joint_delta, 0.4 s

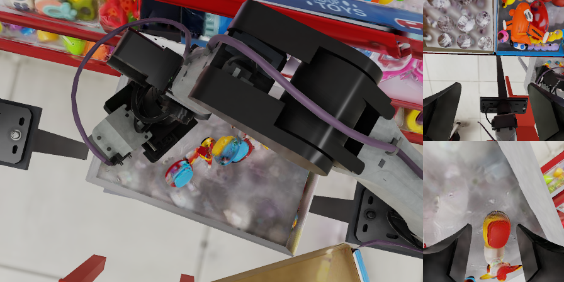R joints 72 145 68 3 -26 -70, 80 86 45, -34 36 -87, 58 81 10, 59. L joints 12 86 109 -87 5 9, 276 360 538, 45 1 -89, 3 -100 1, 87. Camera -5 5 948, 7 -2 -100, 22 -98 4

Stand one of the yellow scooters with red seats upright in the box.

R499504499509502500501
